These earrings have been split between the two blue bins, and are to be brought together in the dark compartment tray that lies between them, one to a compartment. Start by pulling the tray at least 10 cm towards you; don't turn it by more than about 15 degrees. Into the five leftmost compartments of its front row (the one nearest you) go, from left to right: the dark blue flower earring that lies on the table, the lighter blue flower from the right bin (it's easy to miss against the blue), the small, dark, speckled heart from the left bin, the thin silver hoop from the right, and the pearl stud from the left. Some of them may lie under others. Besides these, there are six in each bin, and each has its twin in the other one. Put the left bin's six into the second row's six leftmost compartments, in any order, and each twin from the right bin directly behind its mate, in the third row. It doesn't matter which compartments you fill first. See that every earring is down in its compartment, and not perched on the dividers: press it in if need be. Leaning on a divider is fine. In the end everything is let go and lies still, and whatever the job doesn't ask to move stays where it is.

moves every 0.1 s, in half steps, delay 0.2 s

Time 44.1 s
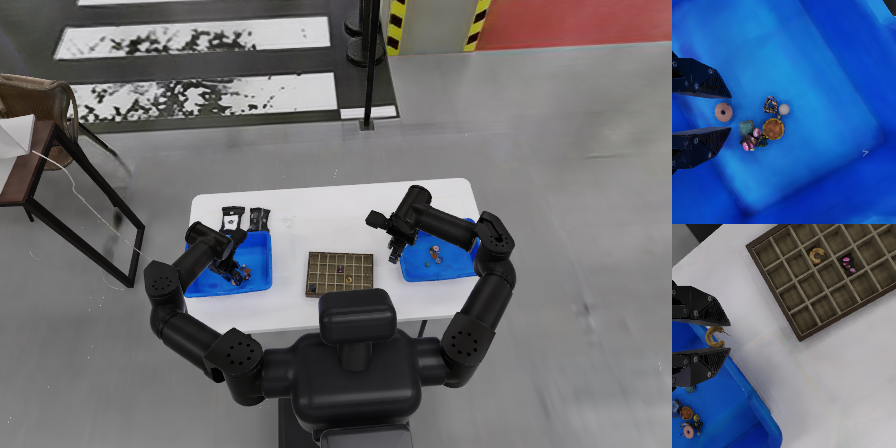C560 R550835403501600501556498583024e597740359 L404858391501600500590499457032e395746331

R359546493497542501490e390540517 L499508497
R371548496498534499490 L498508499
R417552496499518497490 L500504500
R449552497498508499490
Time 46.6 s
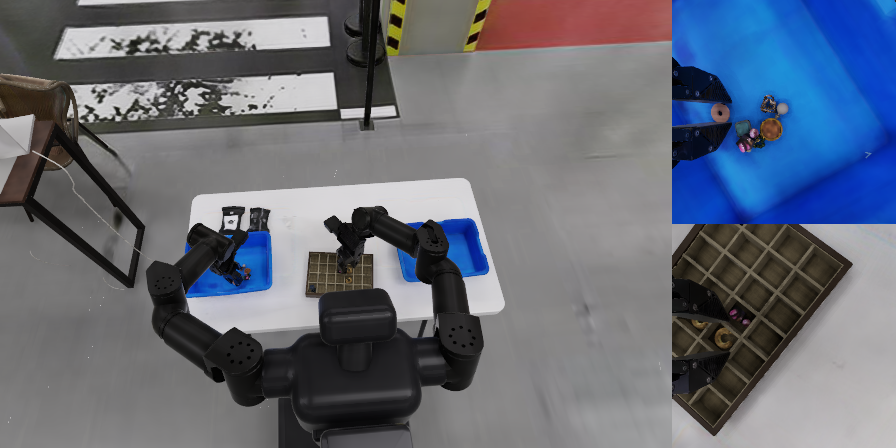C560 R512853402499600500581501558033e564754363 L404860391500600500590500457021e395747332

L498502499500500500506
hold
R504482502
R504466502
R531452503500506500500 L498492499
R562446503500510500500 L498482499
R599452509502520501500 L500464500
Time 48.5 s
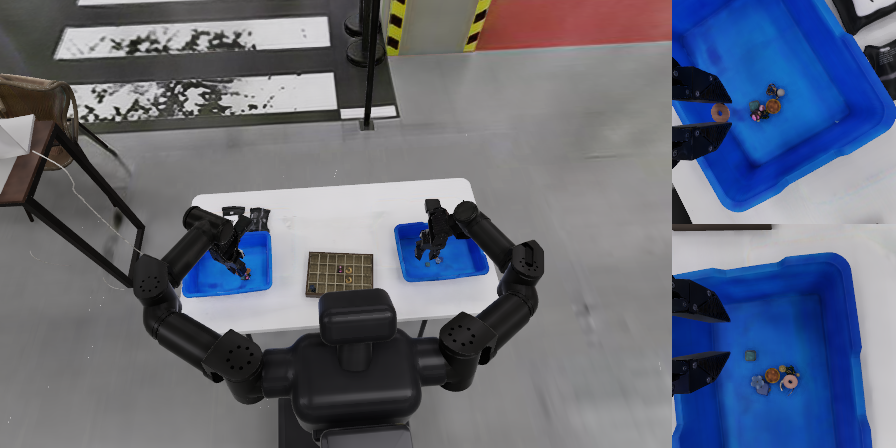C560 R583840405500600501600500498033e616746344 L412837391500600499590500457021e392738331

R503538497 L495496502
R495520498e494518499
R497508497e497512497 L503498503
R496500500
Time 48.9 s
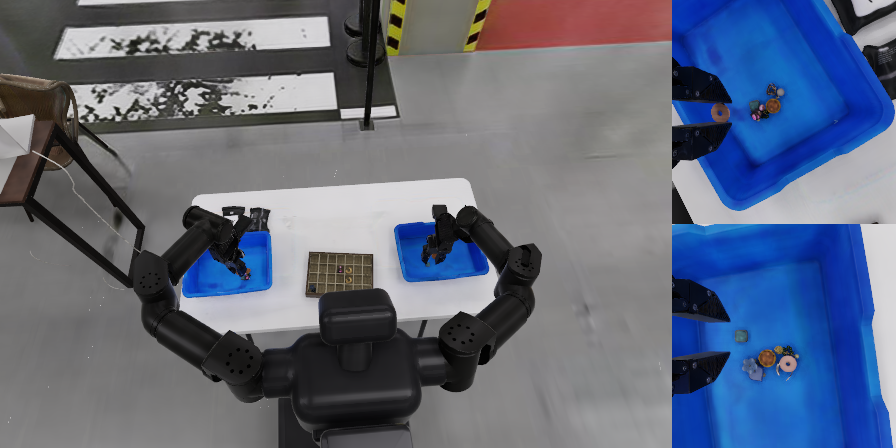C560 R589848405501600500600499497033e614748344 L412837391500600500590500457021e392735332

R496500500
R496500500
R496500500
hold
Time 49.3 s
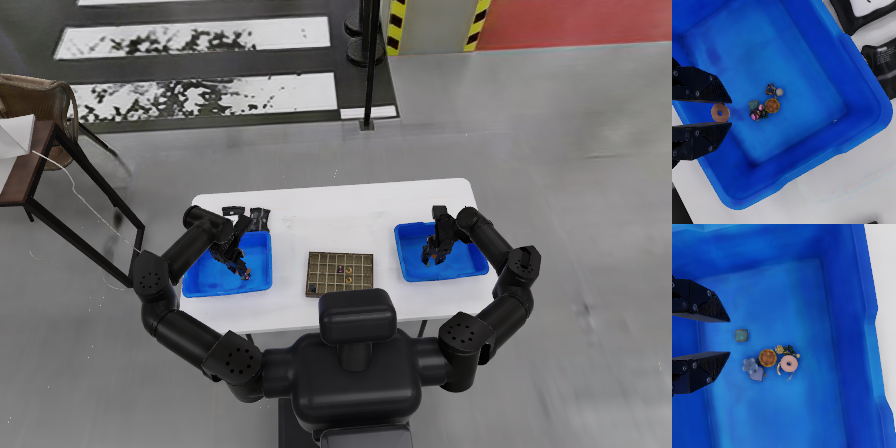C560 R589849405500600500600500496033e614750344 L413837391500600500590500457021e392735332

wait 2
R498508504500500500494 L518498499
R499516508500500500494 L533494499500498500500
R500528511 L564492498500494500500
R502538510 L586492499500490500500
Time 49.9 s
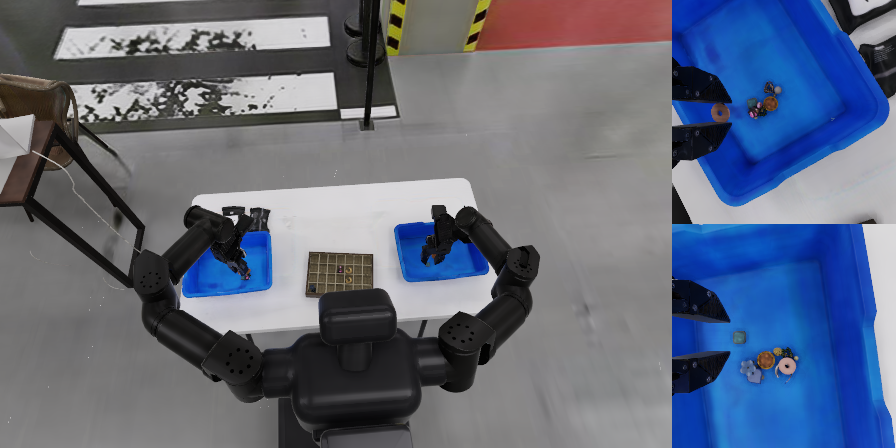C560 R588850406500600500600500497030e613750345 L415836391500600500590500457021e393736333

R502534505 L610494498498486499500
R503526499 L621498499498482499500e535508535
R503518499 L624506496498480499500
R503516499 L621506494500480500500
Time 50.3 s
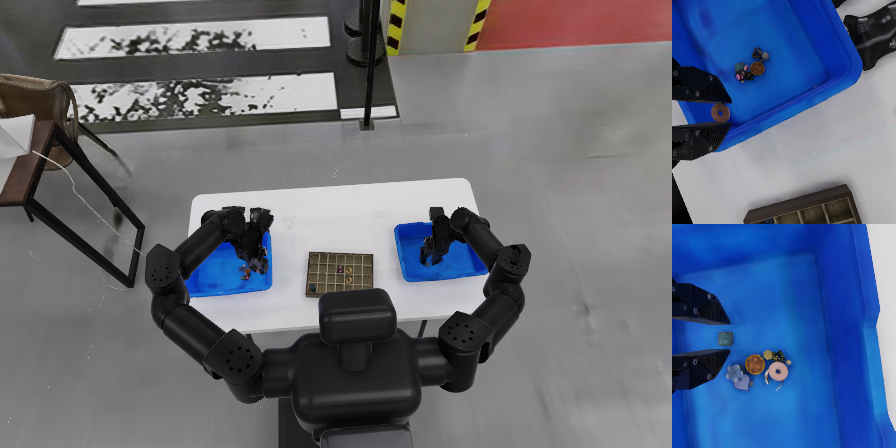C560 R588856408500600500600500497027e609752347 L435834392500600500594500466021e398738338

R502514501 L623512493498480499500
R503512499 L624518491498478499500
R501510498 L624522491498478499500
R501508498 L625526489498480499500
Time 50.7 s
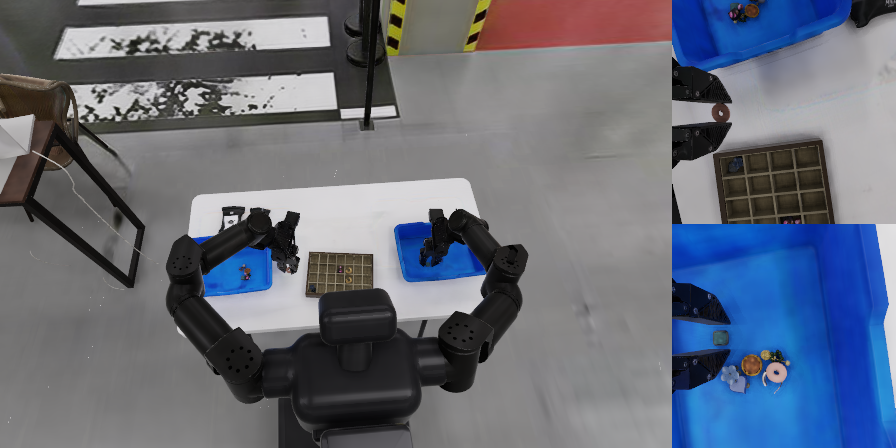C560 R588859408500600500600500497027e608753347 L461835392500600500598500482021e407742345

R500504500 L626526492498480499500e572550525
L625524494498480499500e580548522
L626526497499480497500
L624524496500482500500
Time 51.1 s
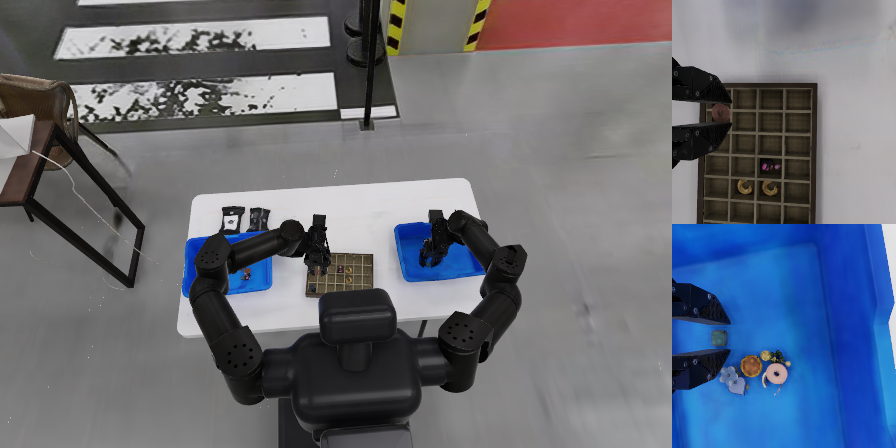C560 R588860408500600500600500497027e607754348 L487840391500600500600500498021e421749351

L614524495500488500500
L606522497498492499500
L569532502
L539542500
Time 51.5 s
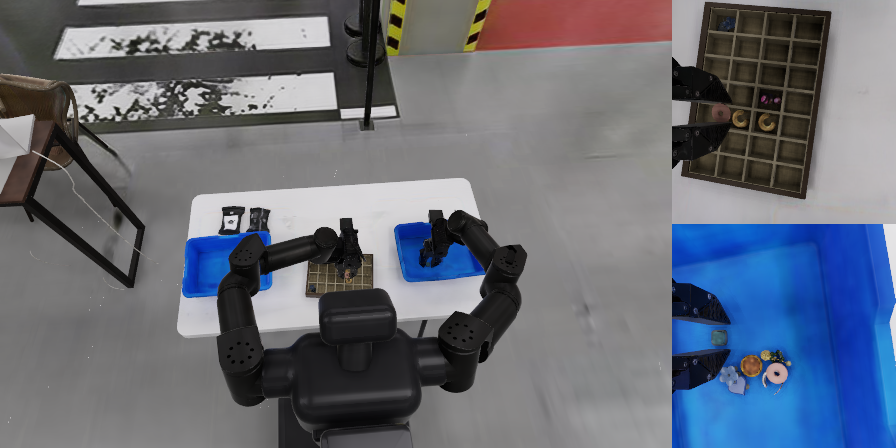C560 R588860408500600500600500497027e607754348 L512845390500600500600500509021e440756354

L511538500
L503526497
L498518499
L499514497
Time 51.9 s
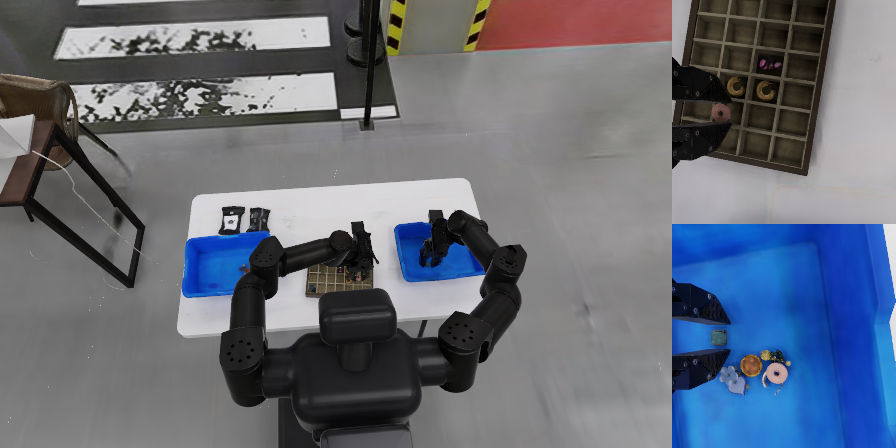C560 R588860408500600500600500497027e607754348 L520851390500600500599500510021e450759354

L498508499
L498504499
hold
hold
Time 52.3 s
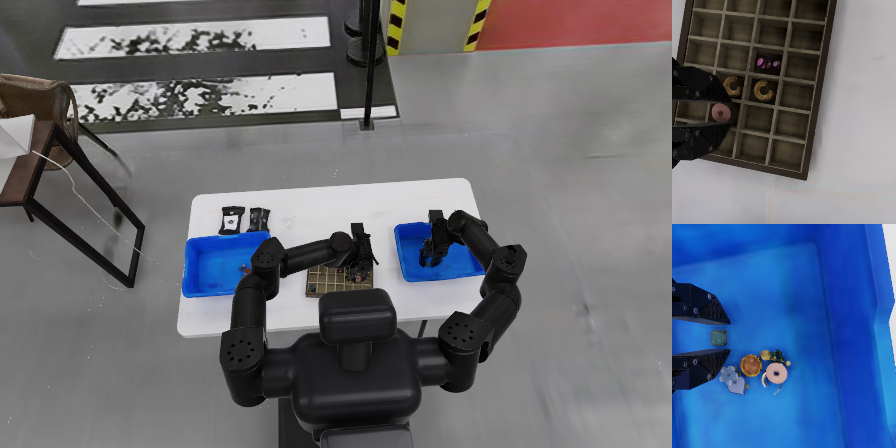C560 R588860408500600500600500497027e607754348 L520853390500600499599500510021e451759354

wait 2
R500500500499500502482 L500502500500500500514
R500500500499500502482 L500502500500500500512
R503500499500500500488 L500502500500500500509
R499502497500500500493
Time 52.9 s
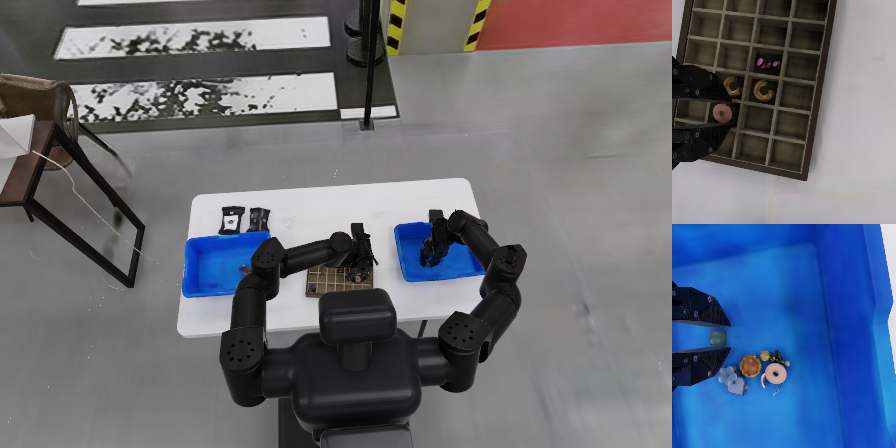C560 R588860408500600500600500496020e607754348 L520853390500600499599500510026e451759354

R501502498500500500493
R501502498500500500493
hold
hold
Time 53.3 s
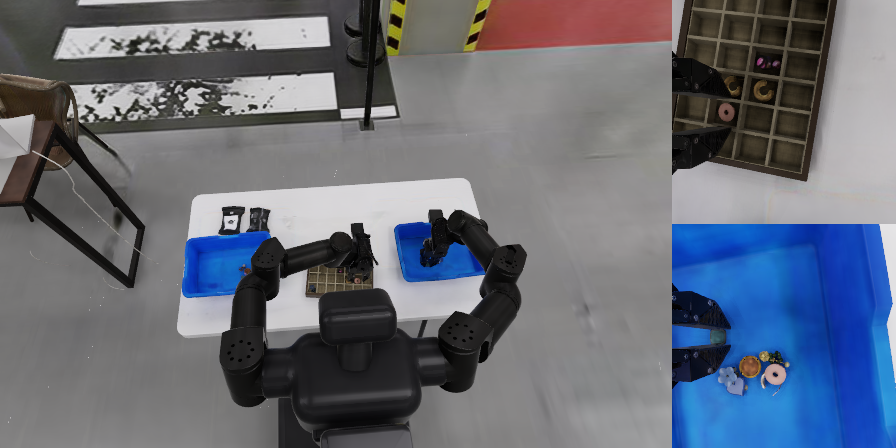C560 R588860408500600500600500497017e607754348 L520853390500600499599500510032e451759354

hold
L498482499
L496466500
R501492498 L465454504
R501482498 L435452504501498498500
R499464502 L399462506503494499500
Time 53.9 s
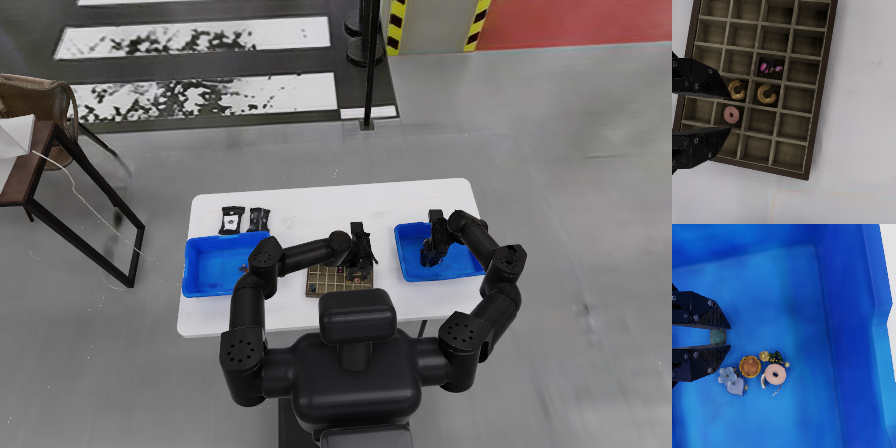C560 R588860408500600500600500497017e608754348 L518850390500600499599500510032e447758354

R498450505 L386468505
R489442506 L378472503500494500500
R481440503 L380470504500492500500
R473442501 L378472503501492498500
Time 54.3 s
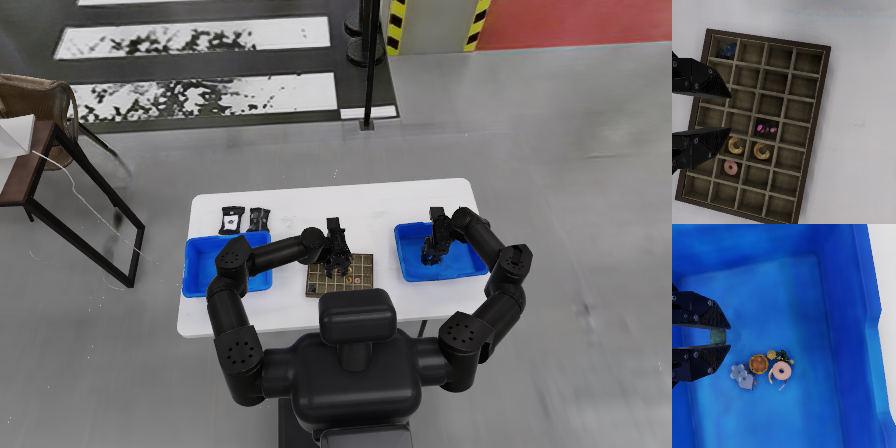C560 R587853407500600499600500496017e610751346 L496843391500600500599500513032e427754351

R471444500 L380472504501494498500
R475452502 L378474503502492501500e422460459
R479460504 L380474504502492501500
R486470502 L377480502500494500500
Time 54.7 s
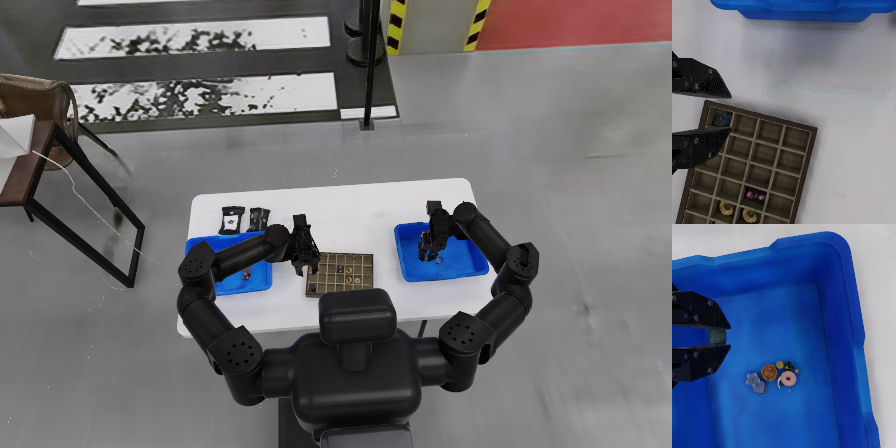C560 R582842406500600499600500497017e613748345 L471838391500600499598500519032e408749343

R490478502 L376486504500492500500
R498488504 L370494506502490501500
R500494504 L371500504502492501500
R500496504 L377518502500494500500
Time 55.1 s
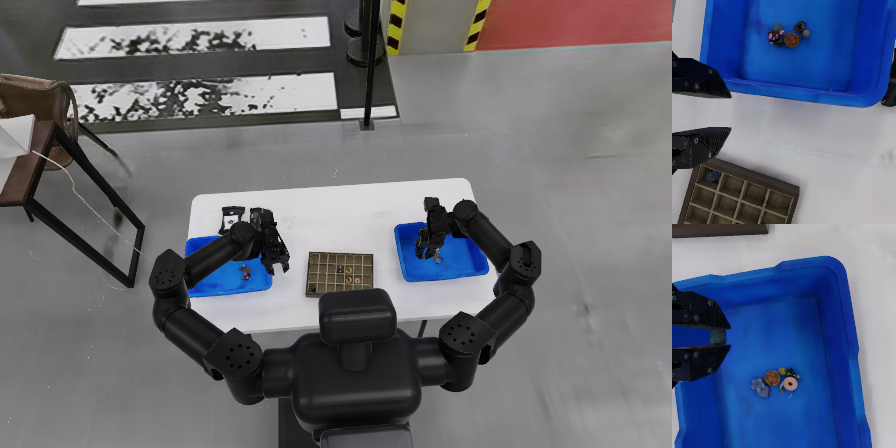C560 R579837406500600500600500497017e614747345 L445835391501600500597500524032e396742334

R500496504 L384534506
R501496503 L411550503e499522488
L439558499e506530496
L477548498
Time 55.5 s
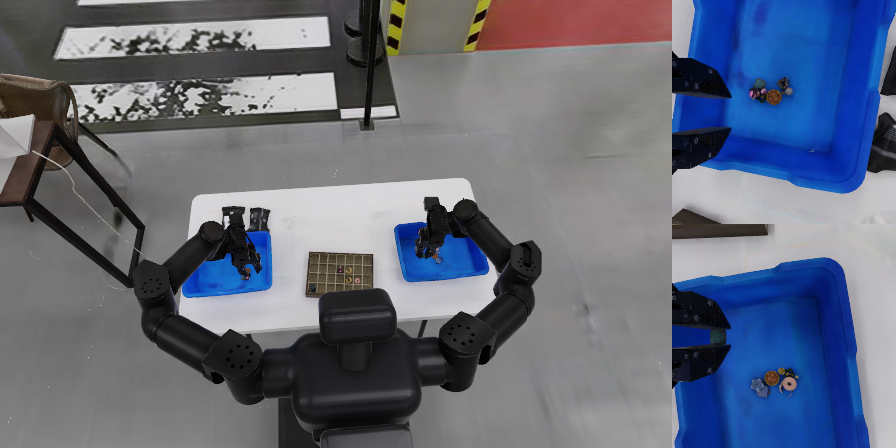C560 R579837406500600500600500497017e614747345 L421840392501600500597499526032e391741329

L491534500
L499516502
L500504500
hold
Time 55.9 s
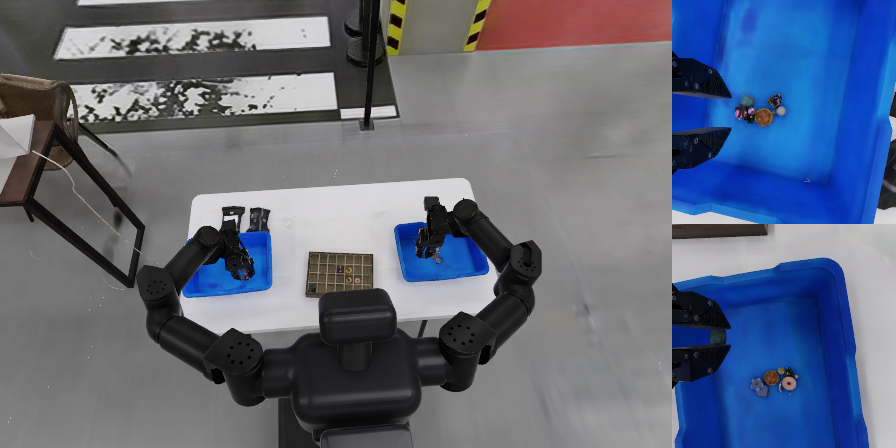C560 R579837406500600500600500497017e614747345 L416849392501600500596499526032e392745329

hold
R482496501 L499506506500498500494
R463492499 L498514510500498500494
R425492497501500503490 L495524511500498500495
R399494495 L494530513
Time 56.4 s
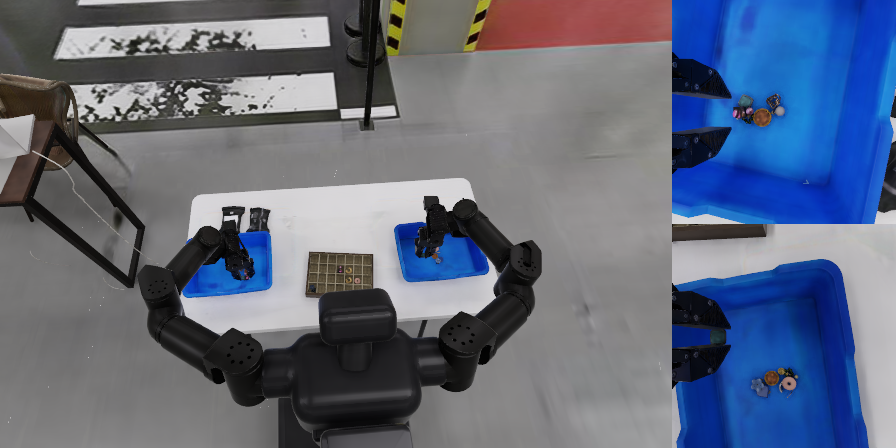C560 R578836407500600500600500496017e614747345 L416850393501600500596499527029e393746330

R378500490501498503490 L497526507
R367506489 L497520501
R361512487501500503490 L496516498
R361518489 L498512499
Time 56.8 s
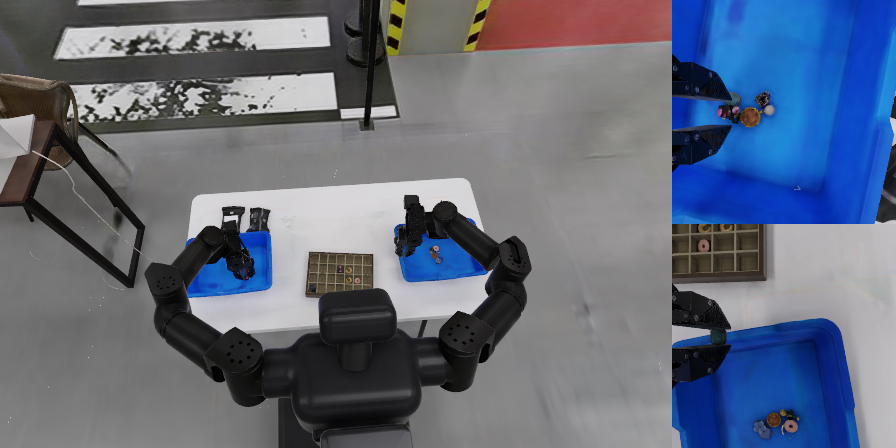C560 R557834407499600502600501494017e608750348 L415855395501600500596499528026e396748332

R365522489501500503490 L499510502
R367524489503500503490 L499510502
R371526491 L500508500
R367528489501502503490 L500506500
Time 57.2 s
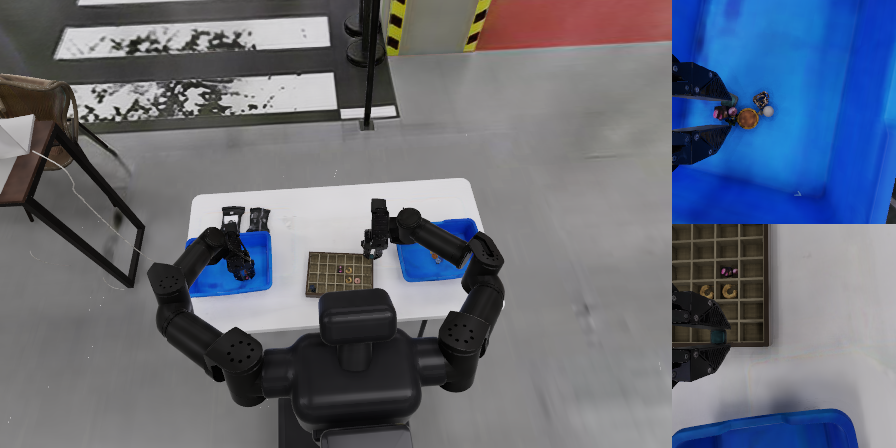C560 R529837406497600504600503493017e594756354 L415858395501600500596499528026e397749333

R369528490
R371528489e392504518
R374524493502500501490e389496514
R385522498
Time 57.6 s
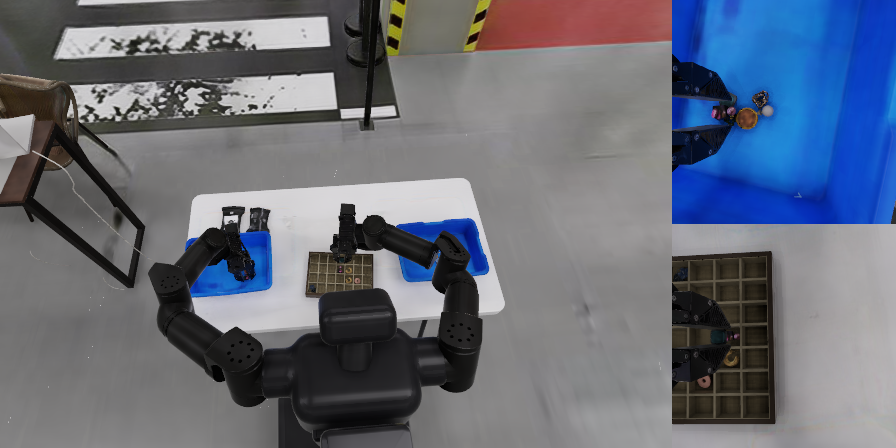C560 R502842404496600505600505492017e575761358 L415858395501600500596499528026e398750333

R418532497
R448542499
R482538501501502498504
R493530495498500499490
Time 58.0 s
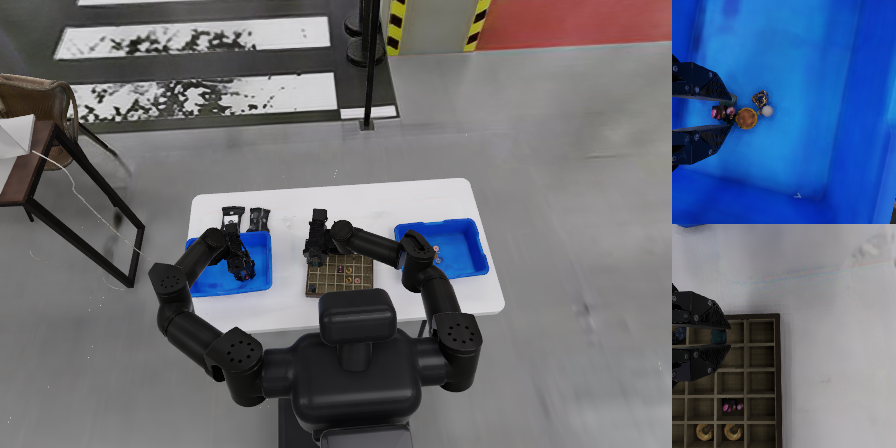C560 R480847403495600506600506492017e555761359 L415859395501600500596499528026e398750333

R499522497498500499493
R499516497500500500494
R497510497500500500493
R497506497
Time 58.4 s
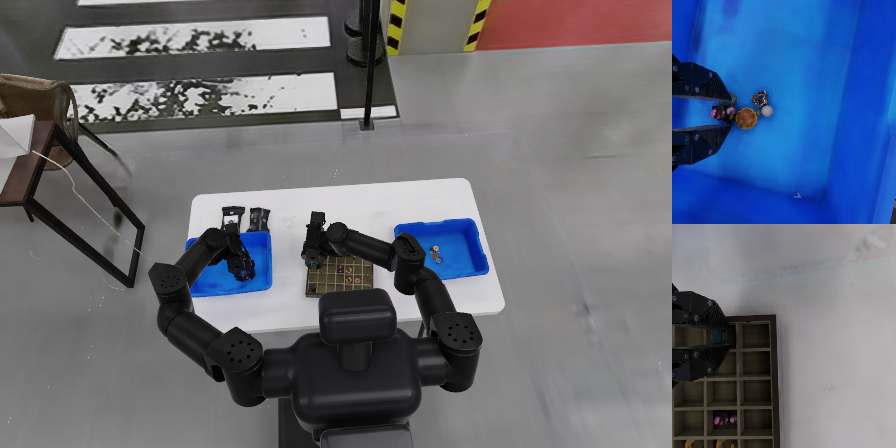C560 R479852404495600506599505491017e550761358 L415859395501600500596499528026e398750333

hold
hold
hold
R496500498
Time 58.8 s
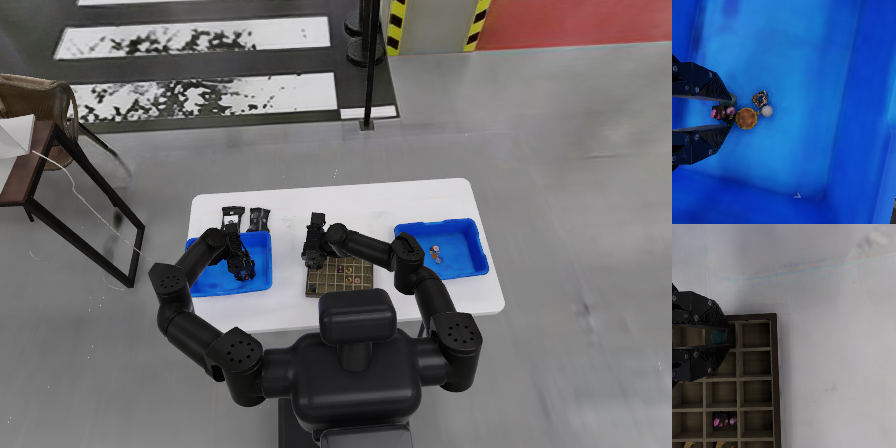C560 R479853403496600506599505491017e549761358 L415859395501600500596499528026e398750333

hold
hold
hold
hold
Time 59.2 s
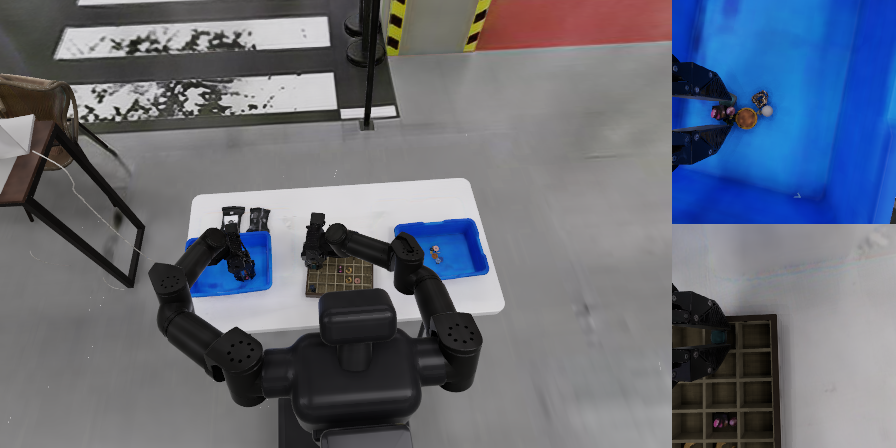C560 R479853403496600506599505491017e549761358 L415859395501600500596499528026e398750333

R500500500500500500516 L498500499502500501483
R500500500500498500516 L498500499502500501483
R500500500500500500513 L503500499500502500487
R500500500500500500505 L507502499498502499495
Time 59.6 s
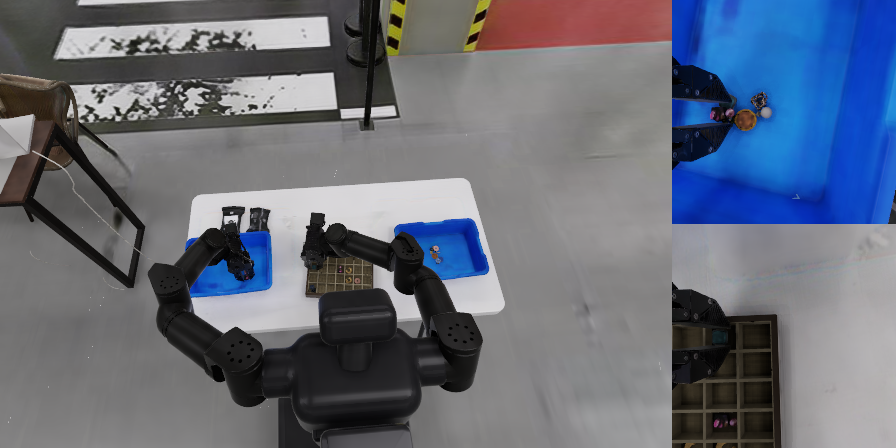C560 R479853403495600506599505491023e549761358 L414858395500600501596500528019e397750333

L507502499498500499495
L505502498500500500495
L505502498501502498505
L506502496
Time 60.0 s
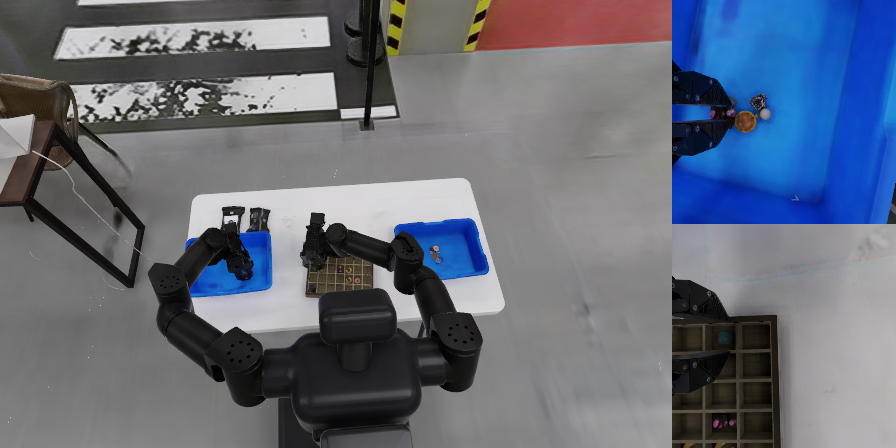C560 R479853403495600506599505491032e549761358 L414858395500600500596500528014e397750333

L504502495
L504502495
R502482501 L506502496
R504464500 L504502495
